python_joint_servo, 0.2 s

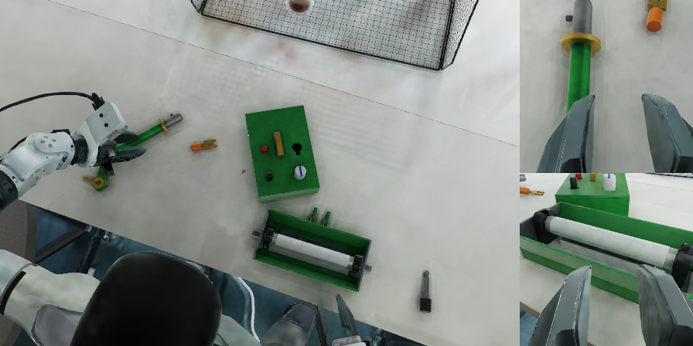R joints 44 -59 26 -9 31 -59 4, 134 -178 69, 86 50 -15, 50 -86 0, 27. L joints -46 96 -69 -2 -76 6 -30, 288 229 53, 52 -52 -68, -65 -76 8, 27. Camera 83 -81 889, 26 10 -96, 33 -95 -1
right.servo_j([0.762, -1.035, 0.456, -0.150, 0.539, -1.028, 0.062])
right.gripper.move(0.027)
left.servo_j([-0.809, 1.678, -1.199, -0.040, -1.335, 0.097, -0.524])
left.gripper.move(0.027)

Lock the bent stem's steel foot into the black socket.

left.servo_j([-0.793, 1.620, -1.211, 0.107, -1.257, 0.005, -0.561])
left.gripper.move(0.028)
